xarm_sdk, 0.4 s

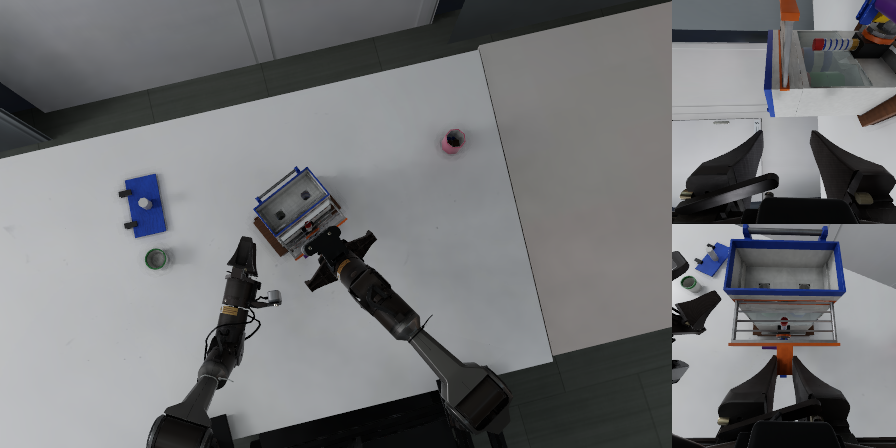R 379 -77 196, 47 22 -86, 44 -90 1, 20. L 427 86 187, 92 -39 -4, -3 4 -100, 61. Camera 237 -64 1499, 15 -3 -99, -22 -98 0
right.set_servo_cartesian([379.1, -77.3, 196.3, 179.6, -31.2, 26.3])
right.set_gripper_position(167)
left.set_servo_cartesian([427.1, 85.9, 187.3, -92.4, 1.6, -113.3])
left.set_gripper_position(519)

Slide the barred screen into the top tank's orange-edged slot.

right.set_servo_cartesian([394.3, -69.3, 196.4, 179.7, -31.1, 25.9])
right.set_gripper_position(0)
left.set_servo_cartesian([427.1, 85.9, 187.4, -92.4, 1.6, -113.3])
left.set_gripper_position(511)
